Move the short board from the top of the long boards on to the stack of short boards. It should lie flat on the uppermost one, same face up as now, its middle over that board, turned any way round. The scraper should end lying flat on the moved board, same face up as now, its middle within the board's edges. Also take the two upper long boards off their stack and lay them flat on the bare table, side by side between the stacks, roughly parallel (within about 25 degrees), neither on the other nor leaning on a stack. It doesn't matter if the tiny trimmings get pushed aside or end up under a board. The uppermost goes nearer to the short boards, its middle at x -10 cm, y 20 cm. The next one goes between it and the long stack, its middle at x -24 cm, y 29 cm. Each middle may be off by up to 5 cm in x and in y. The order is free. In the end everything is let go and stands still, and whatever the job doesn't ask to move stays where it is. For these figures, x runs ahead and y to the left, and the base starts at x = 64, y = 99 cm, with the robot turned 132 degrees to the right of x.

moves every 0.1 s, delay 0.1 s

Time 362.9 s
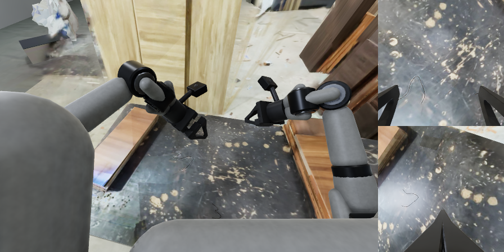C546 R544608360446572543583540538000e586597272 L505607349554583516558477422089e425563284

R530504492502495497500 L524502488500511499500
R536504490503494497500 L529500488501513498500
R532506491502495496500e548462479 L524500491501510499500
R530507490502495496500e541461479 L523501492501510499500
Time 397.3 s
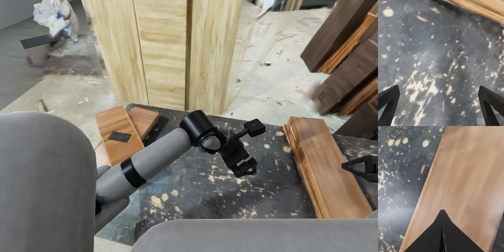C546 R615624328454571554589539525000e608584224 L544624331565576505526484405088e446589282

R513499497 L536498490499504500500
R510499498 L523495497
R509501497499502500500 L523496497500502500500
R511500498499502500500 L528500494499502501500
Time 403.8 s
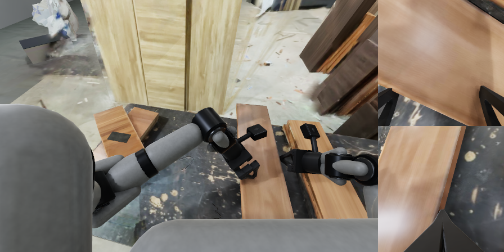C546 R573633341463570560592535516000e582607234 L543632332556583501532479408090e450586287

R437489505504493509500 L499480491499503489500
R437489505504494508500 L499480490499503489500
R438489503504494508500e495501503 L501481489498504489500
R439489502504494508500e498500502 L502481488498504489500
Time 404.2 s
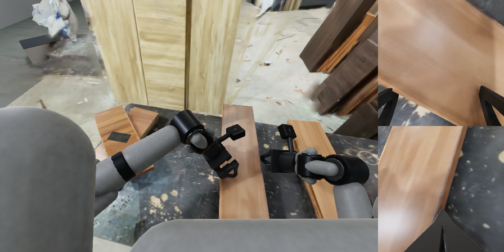C546 R558635343463570561592535516000e576610235 L529635335555583504537479410090e440583282

R438491501503493509500 L501483487498504489500
R440492500503493509500 L503484486498504489500
R441492500503494509500 L504484487498504489500
R440492500503494509500 L504484487498504489500
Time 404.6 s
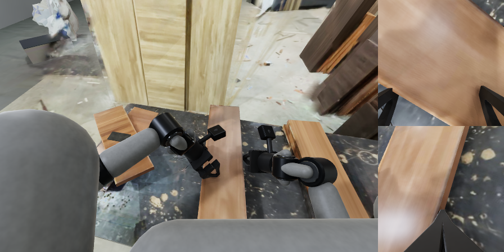C546 R544637344463569563592533518000e574610236 L515637336553584506542480411091e431580278

R441492499502494509500e475505503 L505484487498504488500
R445499499502495509500e475505501 L510491487498504488500
R446507498502495510500 L513499487498504488500
R456510496501495510500 L522503485497505489500
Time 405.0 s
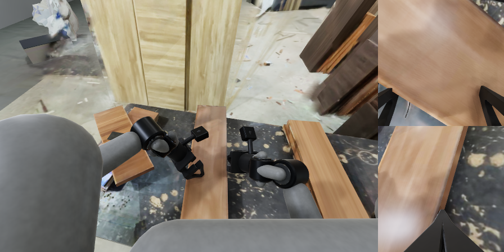C546 R531640346464567565593532519000e568612237 L503641337553585508545480413091e425577273

R466508494500494510500 L531501485498506489500
R473502496501495509500 L536493489499506488500
R475498497501495508500e488501496 L537490490499505488500
R479497496501496507500e486501496 L533490491499505490500
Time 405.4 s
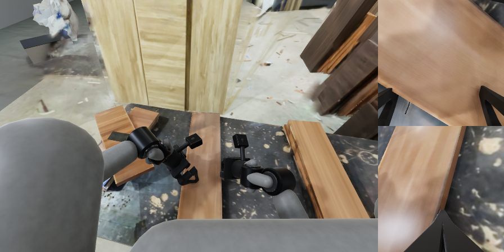C546 R528647346463567564593532519000e567612236 L500648336553585507546479414091e425578271

R483497496500497507500 L528492492499504492500
R489501495499498505500 L519495493499503494500
R496502497499499502500 L510499494499502497500
R505499497499500501500 L500497495
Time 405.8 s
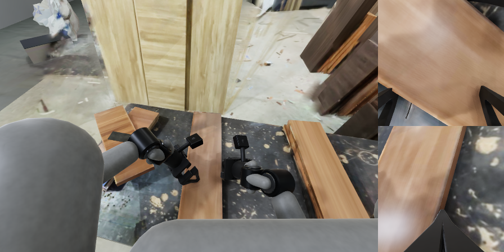C546 R529649346464567565593532519000e565612235 L501648337554584508545479413091e425578271

R514496497 L491495497499501499500
R511483498 L491483498
R504475497e490501501 L496471500
R498465497e484502505 L499461501
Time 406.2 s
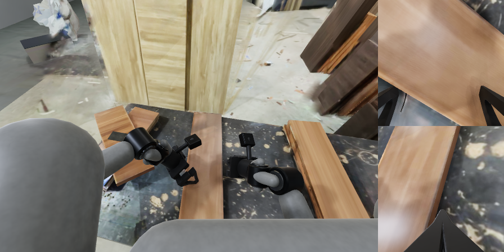C546 R533645346464567565593533518000e565612235 L501645335556583505543476413091e423576270

R500460499 L497457504
R501464499 L496461503
R501466501 L496465502
R502480501 L497480501
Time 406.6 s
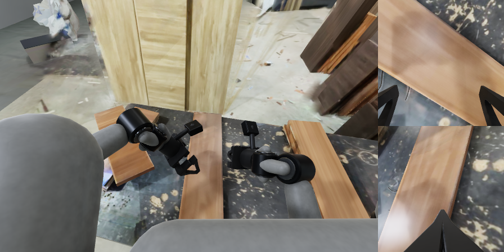C546 R532630345462567564592535518000e561613238 L501630335556582505543476413091e420571272

R504494500 L497492502e497490502
R503502498 L497498501e498493501
R502502498 L497498501
R502502498 L498498502
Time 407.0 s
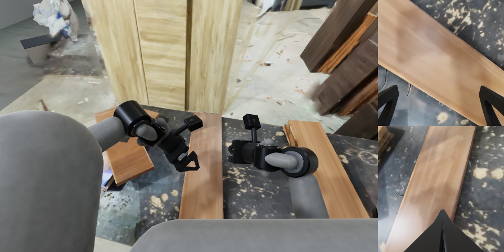C546 R532626346462566565592534519000e565612241 L500627335556583505543477413091e419568272

R502502498 L498498502
R502502498 L498498502
R502502498 L498497502
R502502498 L498498502
R502502498 L499498501
R502502498 L499498501
R501501498 L499498501
R501501498 L499498501
L499498501
L500498501
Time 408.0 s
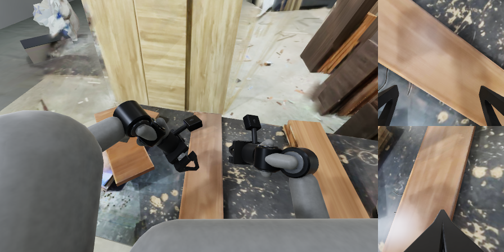C546 R532626346463567565592534519000e565612241 L500627335555583506544477413091e419568272

hold
hold
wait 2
R509499502 L506499499
R518500504 L512499497
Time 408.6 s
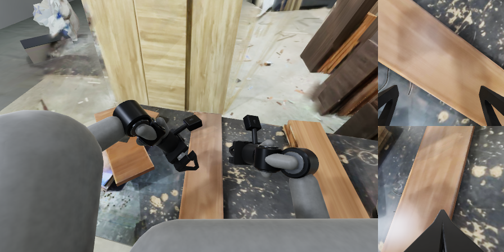C546 R533627346463567565592534518000e566612241 L500626336555583506544477413091e420568273

R527500506499500500500 L520500494499501499500
R529499506 L525501492
R528498507 L523500494500502500500
R526499506e511496507 L522500495e512505511
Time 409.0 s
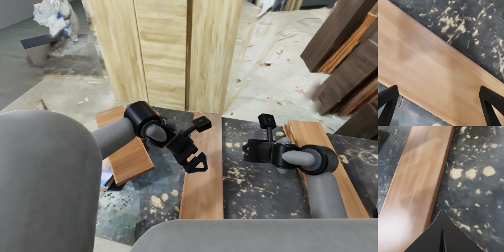C546 R545627348465567565593533516000e570611242 L508626334556582505542476413091e423572275

R530500507499498501500e514495508 L521501497500501501500e513505512
R535500509 L523500495
R521500506 L516500497
R518499505499499501500 L517501494499502500500
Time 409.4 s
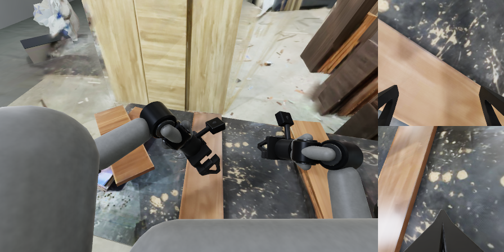C546 R559628350464568564593533516000e577610243 L517626333556582505541477412091e428575279

R525499506 L519503494
R536498509e533484506 L525502493
R520498506e528486504 L516500498501501501500e511502508
R524499506499499499500 L516502496e510500509
